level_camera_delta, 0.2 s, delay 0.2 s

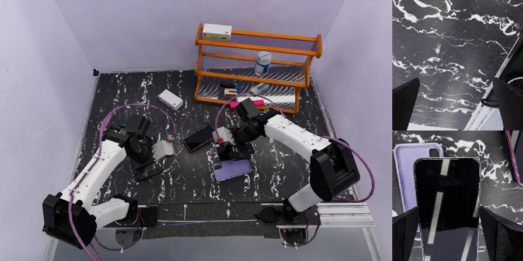R 109 855 404, -58 81 -10, -22 -4 97, 74. L -225 830 331, 24 97 6, 27 -1 -96, 91. Camera 940, -3 86 51, 100 4 0

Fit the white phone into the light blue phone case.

R505533457501505500489 L500500500500500500501
